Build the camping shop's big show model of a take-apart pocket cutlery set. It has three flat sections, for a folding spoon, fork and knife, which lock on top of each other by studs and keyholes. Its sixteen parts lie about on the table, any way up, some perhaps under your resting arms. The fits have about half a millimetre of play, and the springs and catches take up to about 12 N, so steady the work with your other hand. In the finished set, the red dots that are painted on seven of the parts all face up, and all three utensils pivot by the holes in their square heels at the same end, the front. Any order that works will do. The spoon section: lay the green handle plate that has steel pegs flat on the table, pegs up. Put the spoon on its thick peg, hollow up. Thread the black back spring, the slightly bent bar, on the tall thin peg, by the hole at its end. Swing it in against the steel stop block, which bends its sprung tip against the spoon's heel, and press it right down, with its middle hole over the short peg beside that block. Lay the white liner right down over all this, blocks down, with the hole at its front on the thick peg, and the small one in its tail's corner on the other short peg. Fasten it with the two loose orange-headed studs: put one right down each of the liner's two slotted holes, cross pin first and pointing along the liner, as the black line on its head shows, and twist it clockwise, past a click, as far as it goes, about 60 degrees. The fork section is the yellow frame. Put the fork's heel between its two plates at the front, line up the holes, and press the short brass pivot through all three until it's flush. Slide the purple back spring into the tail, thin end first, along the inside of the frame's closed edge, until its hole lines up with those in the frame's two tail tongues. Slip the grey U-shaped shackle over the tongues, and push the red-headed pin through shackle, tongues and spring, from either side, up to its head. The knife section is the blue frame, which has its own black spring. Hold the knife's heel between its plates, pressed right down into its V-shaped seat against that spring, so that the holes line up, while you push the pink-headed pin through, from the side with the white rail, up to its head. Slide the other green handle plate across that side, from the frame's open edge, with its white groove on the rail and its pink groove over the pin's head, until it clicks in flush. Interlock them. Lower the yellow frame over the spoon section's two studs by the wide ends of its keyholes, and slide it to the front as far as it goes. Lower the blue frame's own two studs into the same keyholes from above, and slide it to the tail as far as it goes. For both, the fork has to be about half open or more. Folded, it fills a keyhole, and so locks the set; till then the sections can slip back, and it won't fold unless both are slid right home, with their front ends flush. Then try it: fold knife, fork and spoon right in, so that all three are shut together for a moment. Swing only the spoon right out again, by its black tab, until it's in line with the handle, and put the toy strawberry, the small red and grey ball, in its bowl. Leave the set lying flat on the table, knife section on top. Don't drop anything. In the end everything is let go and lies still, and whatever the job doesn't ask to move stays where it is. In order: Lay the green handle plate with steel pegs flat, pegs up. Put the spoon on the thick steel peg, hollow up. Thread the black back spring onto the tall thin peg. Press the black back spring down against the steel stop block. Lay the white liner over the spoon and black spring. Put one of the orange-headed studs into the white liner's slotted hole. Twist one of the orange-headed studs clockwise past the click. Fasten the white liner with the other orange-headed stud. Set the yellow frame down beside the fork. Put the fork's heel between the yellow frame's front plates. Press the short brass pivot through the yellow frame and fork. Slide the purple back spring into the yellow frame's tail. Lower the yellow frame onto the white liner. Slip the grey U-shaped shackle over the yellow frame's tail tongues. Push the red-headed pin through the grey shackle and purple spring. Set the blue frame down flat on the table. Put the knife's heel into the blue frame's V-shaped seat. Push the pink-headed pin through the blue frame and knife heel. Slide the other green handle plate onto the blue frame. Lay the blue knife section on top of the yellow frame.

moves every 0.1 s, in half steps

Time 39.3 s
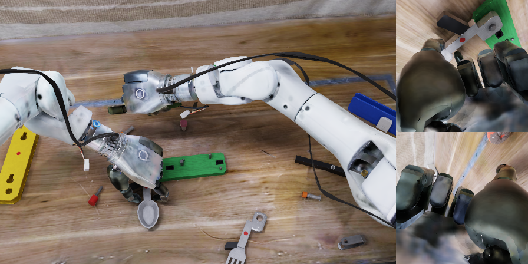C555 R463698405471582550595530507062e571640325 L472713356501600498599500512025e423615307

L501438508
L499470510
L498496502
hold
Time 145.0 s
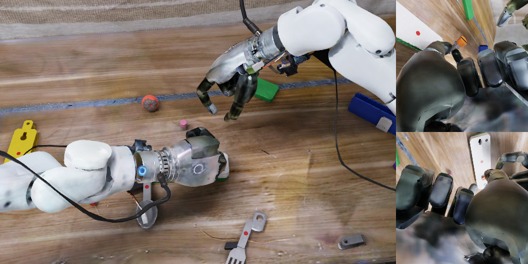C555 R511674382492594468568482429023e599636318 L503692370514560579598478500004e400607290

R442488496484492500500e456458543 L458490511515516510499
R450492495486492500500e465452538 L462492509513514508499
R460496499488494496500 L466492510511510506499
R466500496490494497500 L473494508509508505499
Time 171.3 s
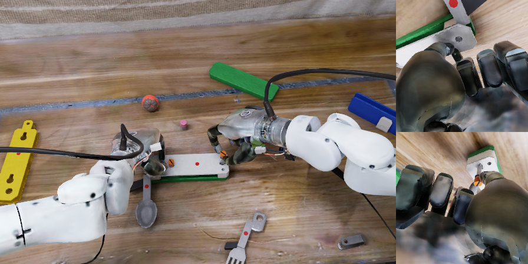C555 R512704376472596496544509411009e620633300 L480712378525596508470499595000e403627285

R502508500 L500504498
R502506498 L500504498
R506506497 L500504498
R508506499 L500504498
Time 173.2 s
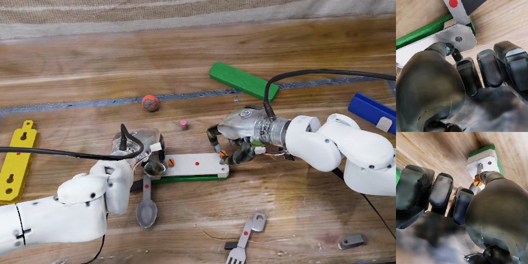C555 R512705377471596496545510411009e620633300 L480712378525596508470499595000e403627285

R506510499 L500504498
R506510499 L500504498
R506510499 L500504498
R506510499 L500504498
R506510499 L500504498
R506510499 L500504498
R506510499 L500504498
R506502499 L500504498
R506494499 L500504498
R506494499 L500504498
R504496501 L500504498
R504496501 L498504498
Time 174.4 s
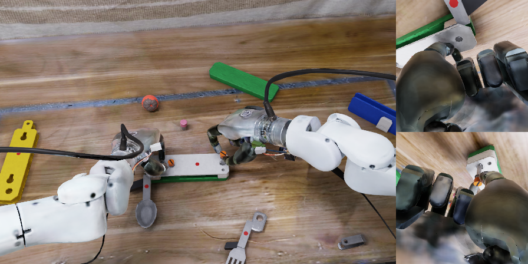C555 R512704376472596495544509411009e620633300 L480713378525596508470499595000e403627285

R504496503 L498504498
R504498503 L500504498
R504498503 L500504498
R504498503 L498504498
R504498503 L498504498
R504498503 L500504498
R504498503 L500504498
R504498503 L498504498
L498504498
L500504498
L500504498
R500496500502488500493 L498504498
R500494500502476502493 L498504498
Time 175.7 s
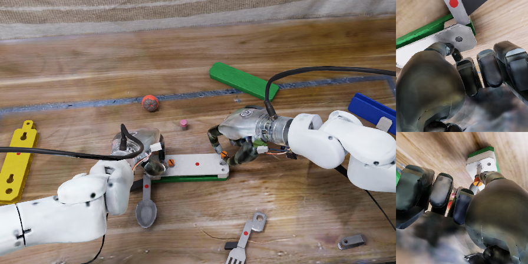C555 R513704376472596494550509414009e620632300 L480713378525596508470499595000e403627285

R500494502501470504493 L500504498
R500498502499468504493 L500504498
R498500502500466502493 L498504498
R498500502502464502493 L498504498
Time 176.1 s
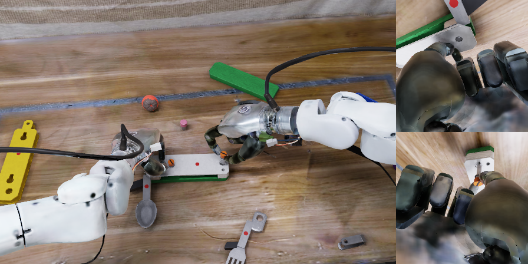C555 R513703375472595487569510428009e618631304 L480713378525596508470499595000e403627285

R501500504502464502493 L500504498
R501502504500464502493 L500504498
R501500506500464502493 L498504498
R501500506500464500493 L498504498
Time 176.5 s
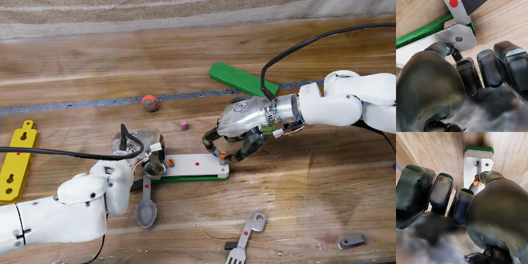C555 R513703374475595481583511446009e611631312 L480713378525596508470499595000e403627285

R503502508500464500493 L500504498
R501500508500464500493 L500504498
R503500508500482500493 L500504498
R503498508 L498504498
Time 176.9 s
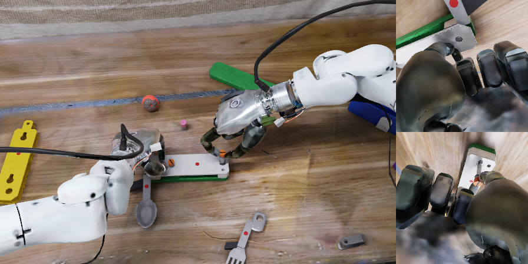C555 R513703376480595477593511466009e597630322 L480713378525596508470499595000e403627285

L498504498
R497502496 L500504498
R495500495 L500504498
R495500495 L498504498
R496500497 L498504498
R496500497 L500504498
R496500497 L500504498
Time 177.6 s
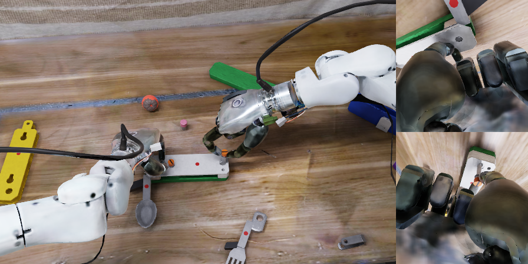C555 R514703376480595477593511465009e597630322 L480713378525596508470499595000e403627285

R495500495 L498504498
R495500495 L498504498
R495500495 L500504498
R494500497 L500504498
R494500497 L498504498
R496500497 L498504498
R496500497 L500504498
R496502497 L500504498
R497504496 L498504498
R499506496 L498504498
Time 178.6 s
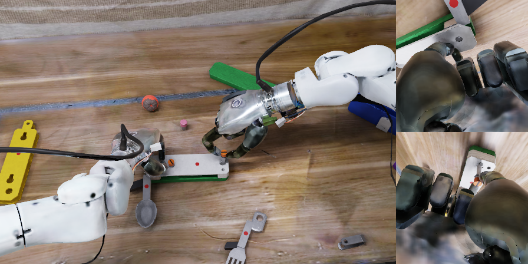C555 R513703376480595477593511465009e597630322 L480713378525596508470499595000e403627285

R499506496 L500504498
R498506498 L500504498
R498506498 L498504498
R498506498 L498504498
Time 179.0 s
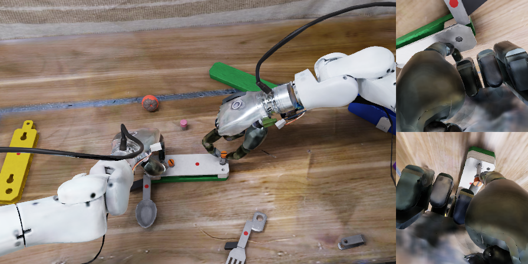C555 R513704375479595477593512465009e597630322 L480713378525596508470499595000e403627285

R500508498 L500504498
R500510498 L500504498
R500510498 L498504498
R502506500e497492506 L498504498
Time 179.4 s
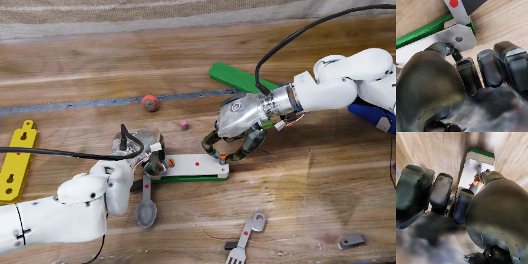C555 R513705375479595477593512466009e597631322 L480713378525596508470499595000e403627285

Re497490506 L500504498
L500504498
L498504498
L498504498
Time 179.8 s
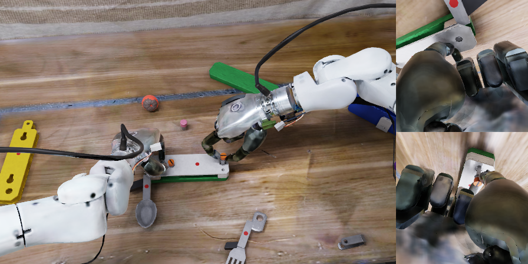C555 R513706375479595476593512466009e596630322 L480713378525596508470499595000e403627285

L500504498
L500504498
L498504498
L498504498
L500504498
L500504498
L498504498
L498504498
R500508500 L500504498
R500514500 L500504498
R500514500 L498504498
R500514500 L498504498
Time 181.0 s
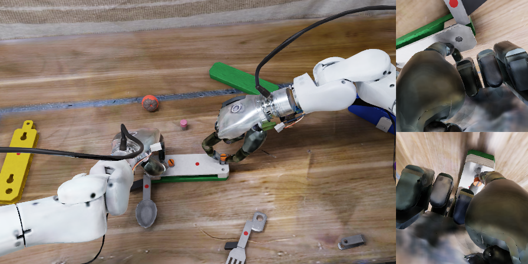C555 R513707375479595477593512466009e596630322 L480713378525596508470499595000e403627285

R500516500 L500504498
R500516500 L500504498
R500516500 L498504498
R500518500 L498504498
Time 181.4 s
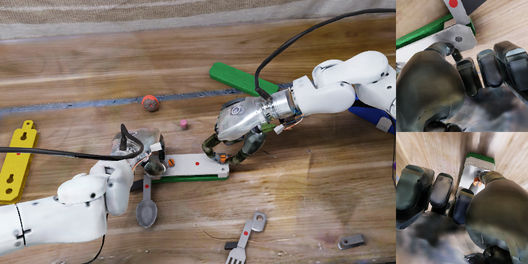C555 R513709375479595477593512466009e595631323 L480712378525596508470499595000e403627285

R500516500498502498494 L498504498
R500510498 L498504498
R500506498 L498504498
R500504498e497494506 L500504498
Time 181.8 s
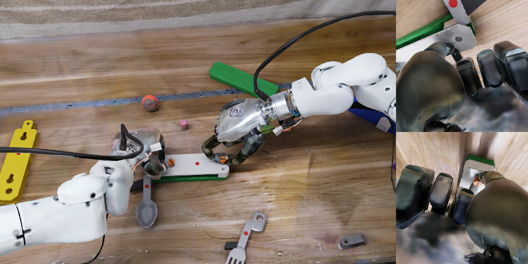C555 R513710376479595476593511465008e594631323 L480713378525596508470499595000e403627285

Re495492505 L500504498
L498504498
L498504498
L500504498
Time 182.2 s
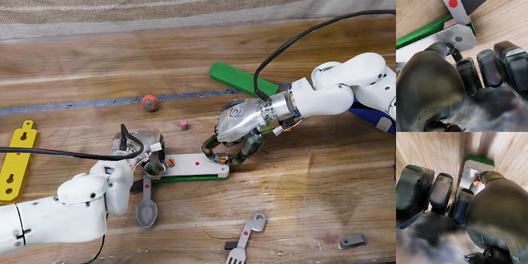C555 R513710376480595476593511465008e596630322 L480713378525596508470499595000e403627285

L500504498
L498504498
L498504498
L500504498
L500504498
L498504498
R498502500500514500494 L498504498
R498502500500530500494 L500504498
R498502498500536502494 L500504498
R497500496500536500494 L498504498
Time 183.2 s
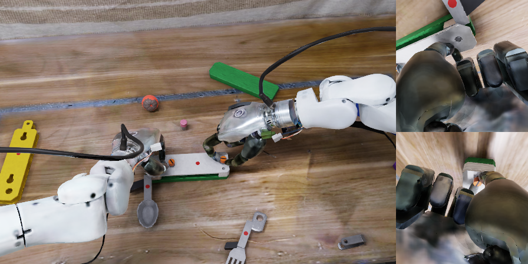C555 R513711376475595480585511449008e605632316 L480712378525596508470499596000e403627285

R497500496500536500494 L498504498
R495500495500536500494 L498504498
R497500496500538500494 L498504498
R497500496500538500494 L498504498
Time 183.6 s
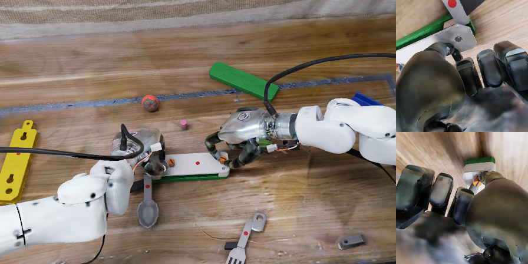C555 R513711377471595488566511426008e616632305 L480712378525596508470499596000e403627285

R497500496500538500494 L498504498
R497500496500538500494 L498504498
R497500496500538500494 L498504498
R497500496500538502494 L498504498
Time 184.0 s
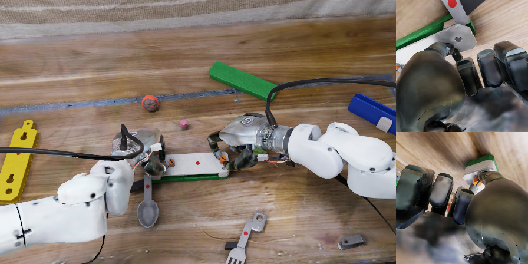C555 R513711377469595497544512411008e620634300 L480712378525596508470499596000e403627285

R497500496498538502494 L498504498
R496500497498538502494 L498504498
R496500497498538502494 L498504498
R498500498500538500494 L498504498
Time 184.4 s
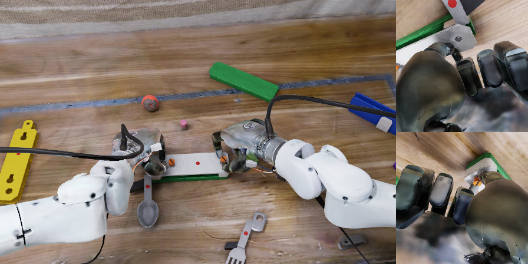C555 R512711377469595505519511402008e617640299 L480712378525596508470499596000e403627285

R498500498500538500494 L498504498
R498500498500538502494e455556502 L498504498
R498500500500522502494e472538498 L498504498
R500500500498508502495 L498504498
